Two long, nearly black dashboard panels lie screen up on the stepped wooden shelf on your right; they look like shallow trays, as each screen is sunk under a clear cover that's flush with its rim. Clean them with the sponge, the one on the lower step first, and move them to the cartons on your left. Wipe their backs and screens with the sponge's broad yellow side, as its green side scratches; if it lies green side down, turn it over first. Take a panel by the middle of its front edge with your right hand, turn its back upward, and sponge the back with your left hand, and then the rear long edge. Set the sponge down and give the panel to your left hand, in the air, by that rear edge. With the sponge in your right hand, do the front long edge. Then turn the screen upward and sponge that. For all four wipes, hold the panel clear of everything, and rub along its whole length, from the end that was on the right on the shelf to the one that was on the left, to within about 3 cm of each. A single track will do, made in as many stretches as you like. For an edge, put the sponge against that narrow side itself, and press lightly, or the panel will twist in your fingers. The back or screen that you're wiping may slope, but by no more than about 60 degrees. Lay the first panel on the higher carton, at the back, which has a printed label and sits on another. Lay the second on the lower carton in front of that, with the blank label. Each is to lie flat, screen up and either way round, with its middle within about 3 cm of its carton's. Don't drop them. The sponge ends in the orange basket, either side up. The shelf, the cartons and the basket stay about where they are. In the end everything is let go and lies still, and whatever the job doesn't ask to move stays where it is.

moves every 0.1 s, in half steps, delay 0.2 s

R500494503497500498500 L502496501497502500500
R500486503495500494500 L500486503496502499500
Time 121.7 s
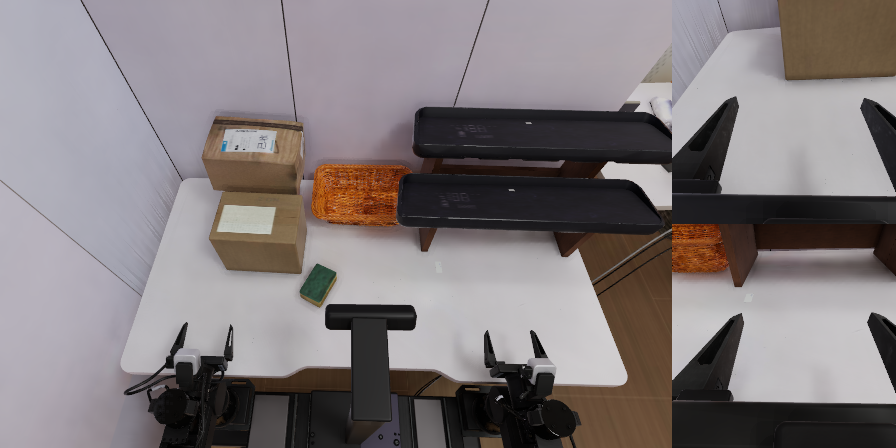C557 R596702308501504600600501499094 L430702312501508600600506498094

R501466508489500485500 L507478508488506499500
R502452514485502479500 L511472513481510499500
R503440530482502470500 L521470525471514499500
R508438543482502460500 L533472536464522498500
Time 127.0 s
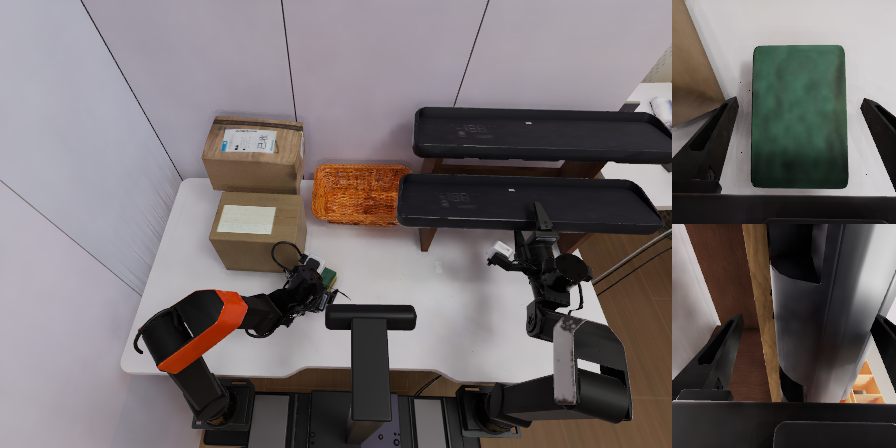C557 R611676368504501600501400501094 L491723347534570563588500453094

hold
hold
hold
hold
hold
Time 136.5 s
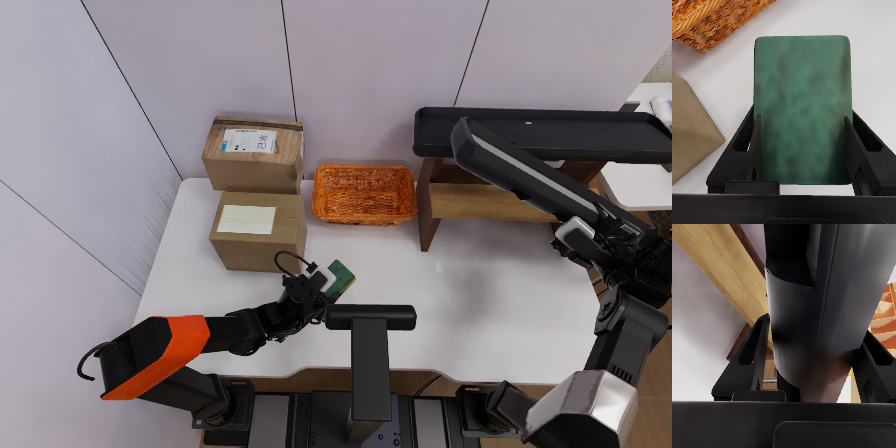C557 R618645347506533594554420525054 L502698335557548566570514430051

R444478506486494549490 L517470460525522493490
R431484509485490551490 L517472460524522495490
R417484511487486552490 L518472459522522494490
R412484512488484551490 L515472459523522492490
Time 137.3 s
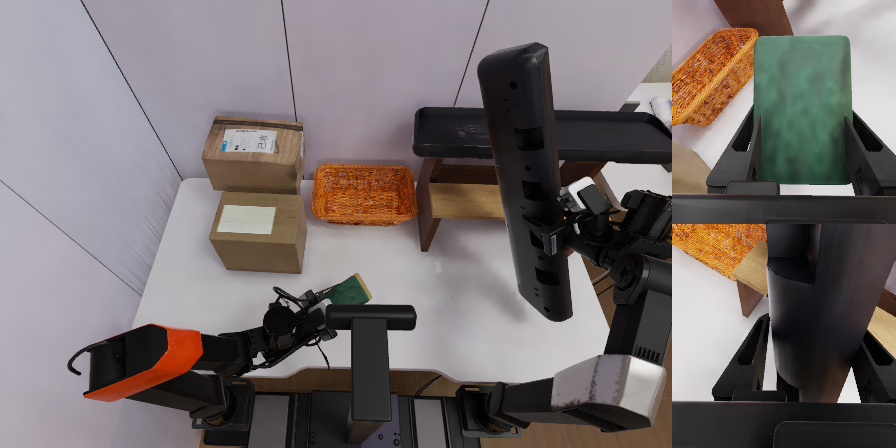C557 R591643349465549580589491545054 L509687321579521558549537421051

R391476517483476550490 L513478455523520492490
R391472520485476548490 L513480455524520495490
R395470522484478545490 L513484455522520497490
R396470520483478544490 L512484457522520497490
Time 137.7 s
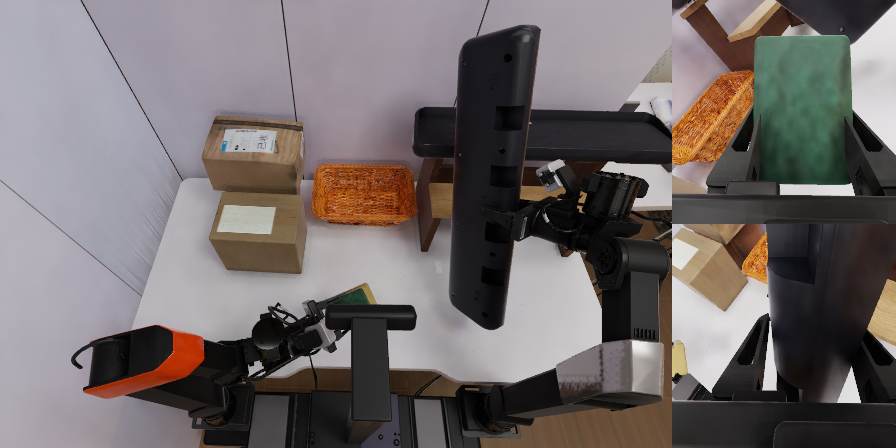C557 R570642352439544566579532552054 L512680313587507550541548422051

R410472518484480538490 L508488461520516497490
R421474517488482531490 L508492466516514495490
R439478512491486523490 L507494470512512497490
R449476509495486521490 L507500478510510500490
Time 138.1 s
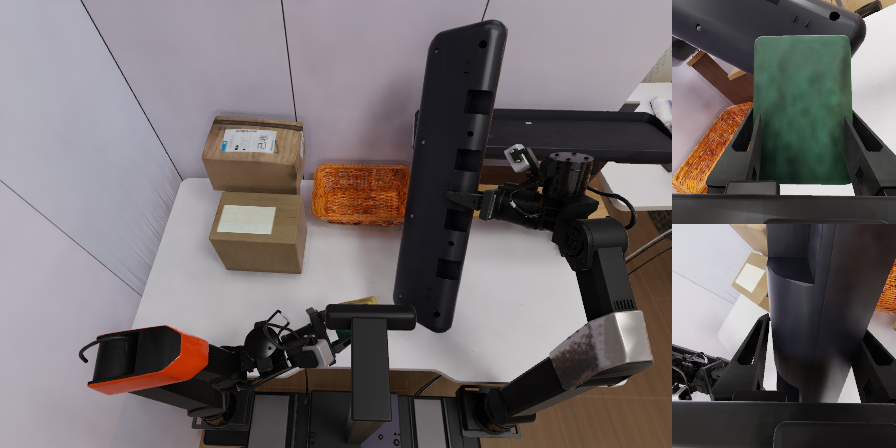C557 R552640356422536552561561550054 L514676306592496540535557426051

R466476505499490514490 L505500484508508499490
R476476502505494511490 L501500488506504499490
R488476496507496508490 L500506493
R493476492509496504490 L501504496
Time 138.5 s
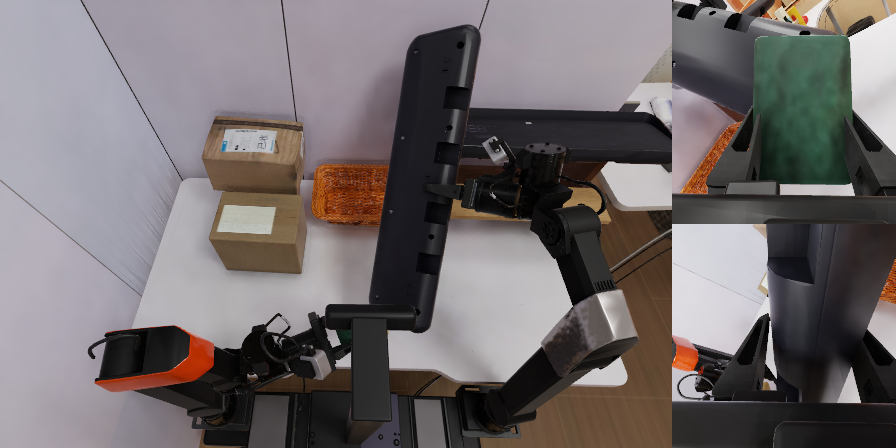C557 R545640359417532545553570547054 L515675303593493536532561428051

R497478490509496501490 L500504497
R499478492509496501490
R499478492508496503490
R499478492509498504490
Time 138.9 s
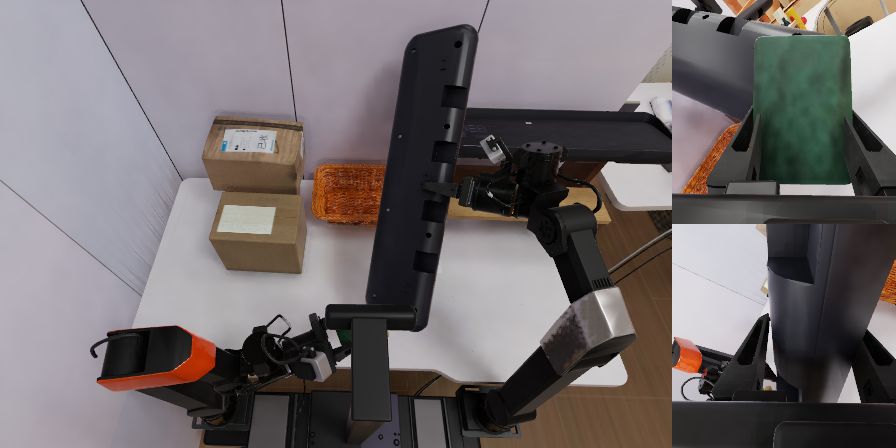C557 R545640359416532545552571548054 L515676302593493535532561428051

R500478490509498504490
R501476488510498503490
R501470486510498503490
R501468486510498503490
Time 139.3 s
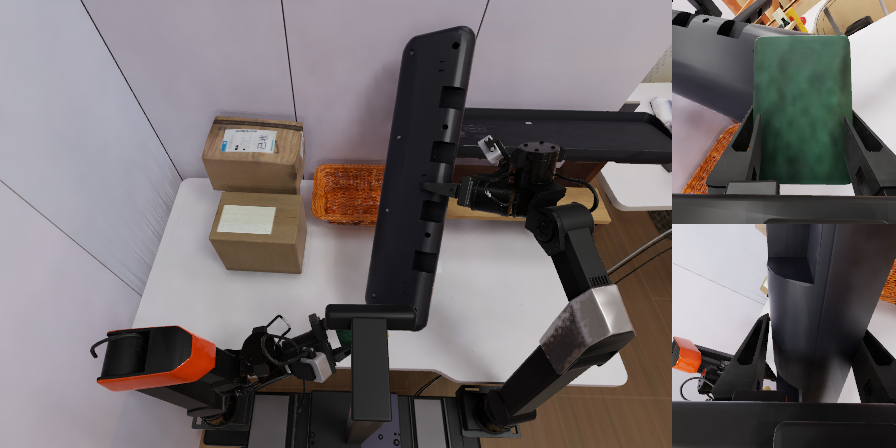C557 R544641360416532544552571547054 L515676302593493535532562428051

R501470486510498503490
R499472487510498503490
R501474488510498503490
R501474488510498503490
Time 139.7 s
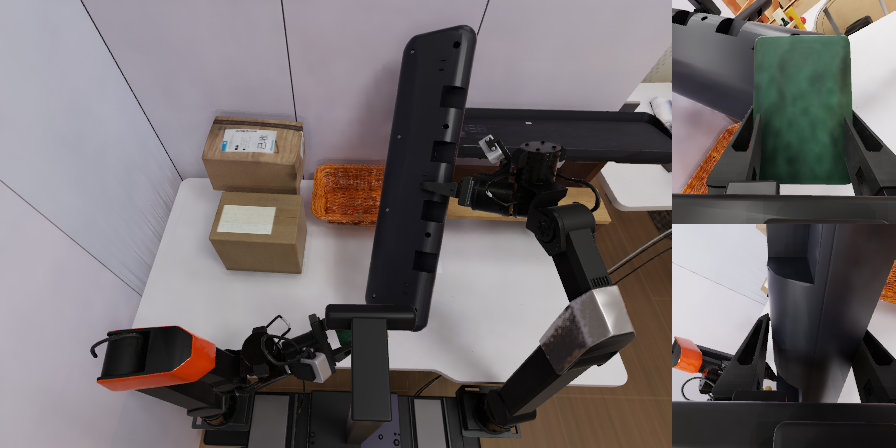C557 R544640360416532544552571547054 L515676302593493535531562428051

R498474486510498503490 L508504503500500503490
R495474486510496503490 L515510506501502506490
R492472484513496502490 L526520512502502507490
R489470482513494502490 L533526519504500508490
R490472483513494502490 L531530522501500508490
R493472482513494502490 L525526523
